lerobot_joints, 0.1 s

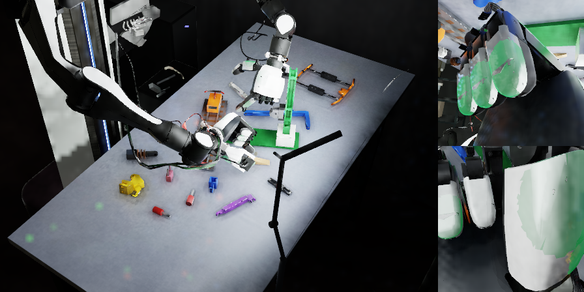R joints -29 -96 113 -94 66 -62, 511 10 28, 37 21 -91, 47 -88 -1, 31, tips 34 100 73, 35 45 78, 22 75 8, 38 73 -4, 53 71 -16. L joints 29 -66 93 111 -52 -69, 357 192 71, -84 -35 -41, 53 -66 -53, 95, tips 20 -133 80, 21 -12 85, 19 -74 16, 36 -73 4, 52 -73 -7. Camera 999 -866 1044, -40 59 -70, 83 56 0
{"right_j1.pos": -28.7, "right_j2.pos": -96.1, "right_j3.pos": 112.7, "right_j4.pos": -94.5, "right_j5.pos": 66.0, "right_j6.pos": -61.8, "right_grip.pos": 32, "right_thumb_x.pos": 34.1, "right_thumb_y.pos": 99.8, "right_thumb_z.pos": 72.7, "right_index_x.pos": 34.8, "right_index_y.pos": 44.8, "right_index_z.pos": 77.8, "right_middle_x.pos": 21.8, "right_middle_y.pos": 75.0, "right_middle_z.pos": 8.3, "right_ring_x.pos": 38.1, "right_ring_y.pos": 72.6, "right_ring_z.pos": -4.4, "right_little_x.pos": 53.3, "right_little_y.pos": 70.8, "right_little_z.pos": -16.1, "left_j1.pos": 29.5, "left_j2.pos": -66.2, "left_j3.pos": 93.3, "left_j4.pos": 110.6, "left_j5.pos": -51.9, "left_j6.pos": -69.3, "left_grip.pos": 100, "left_thumb_x.pos": 20.0, "left_thumb_y.pos": -132.8, "left_thumb_z.pos": 80.2, "left_index_x.pos": 21.1, "left_index_y.pos": -12.2, "left_index_z.pos": 84.8, "left_middle_x.pos": 19.1, "left_middle_y.pos": -73.8, "left_middle_z.pos": 16.0, "left_ring_x.pos": 35.5, "left_ring_y.pos": -73.3, "left_ring_z.pos": 4.2, "left_little_x.pos": 51.8, "left_little_y.pos": -73.2, "left_little_z.pos": -7.4}

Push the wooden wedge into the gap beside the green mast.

{"right_j1.pos": -29.2, "right_j2.pos": -98.3, "right_j3.pos": 116.3, "right_j4.pos": -94.4, "right_j5.pos": 67.9, "right_j6.pos": -62.2, "right_grip.pos": 38, "right_thumb_x.pos": 34.1, "right_thumb_y.pos": 99.8, "right_thumb_z.pos": 72.6, "right_index_x.pos": 34.8, "right_index_y.pos": 45.5, "right_index_z.pos": 77.6, "right_middle_x.pos": 21.8, "right_middle_y.pos": 75.1, "right_middle_z.pos": 8.3, "right_ring_x.pos": 38.1, "right_ring_y.pos": 72.6, "right_ring_z.pos": -4.4, "right_little_x.pos": 53.3, "right_little_y.pos": 70.8, "right_little_z.pos": -16.1, "left_j1.pos": 29.5, "left_j2.pos": -66.2, "left_j3.pos": 93.3, "left_j4.pos": 110.6, "left_j5.pos": -51.9, "left_j6.pos": -69.3, "left_grip.pos": 100, "left_thumb_x.pos": 20.0, "left_thumb_y.pos": -132.9, "left_thumb_z.pos": 80.2, "left_index_x.pos": 21.1, "left_index_y.pos": -12.2, "left_index_z.pos": 84.8, "left_middle_x.pos": 19.1, "left_middle_y.pos": -73.8, "left_middle_z.pos": 16.0, "left_ring_x.pos": 35.5, "left_ring_y.pos": -73.3, "left_ring_z.pos": 4.2, "left_little_x.pos": 51.8, "left_little_y.pos": -73.2, "left_little_z.pos": -7.4}
